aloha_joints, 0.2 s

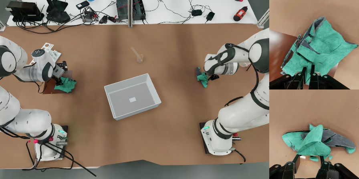R joints 5 11 -10 -155 1 166 -112, 410 -568 36, 1 0 -100, 95 30 1, 47. L joints -3 6 1 -160 1 166 71, 379 531 36, 0 0 -100, -95 -30 0, 9. Camera -236 19 1145, 44 -2 -90, -3 -100 1
[-0.048, 0.108, 0.026, -2.786, 0.024, 2.891, 1.244, 0.11, 0.088, 0.184, -0.166, -2.704, 0.009, 2.899, -1.954, 0.56]

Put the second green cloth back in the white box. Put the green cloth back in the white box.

[-0.048, 0.108, 0.026, -2.786, 0.024, 2.891, 1.244, 0.00, 0.090, 0.182, -0.168, -2.703, 0.005, 2.891, -1.950, 0.54]
